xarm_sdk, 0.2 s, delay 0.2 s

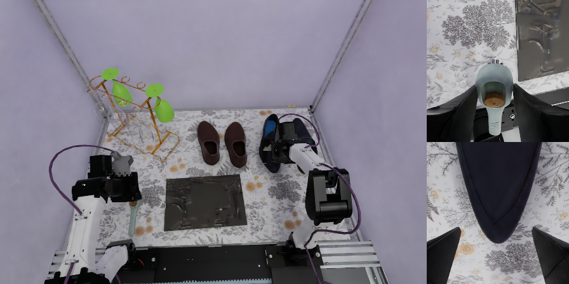R 382 -291 77, 46 1 -89, -5 -100 -3, 90. L 199 285 157, 42 -22 -88, -7 -98 21, 43. Camera -123 -7 973, 56 -1 -83, -2 -100 0
right.set_servo_cartesian([381.7, -291.4, 76.6, -177.9, -27.1, -3.9])
right.set_gripper_position(840)
left.set_servo_cartesian([199.5, 285.5, 157.4, 166.7, -25.3, 1.4])
left.set_gripper_position(398)

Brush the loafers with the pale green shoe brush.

right.set_servo_cartesian([388.7, -290.7, 40.7, -177.3, -27.2, -3.7])
right.set_gripper_position(847)
left.set_servo_cartesian([199.5, 285.2, 157.3, 166.8, -25.3, 1.3])
left.set_gripper_position(0)
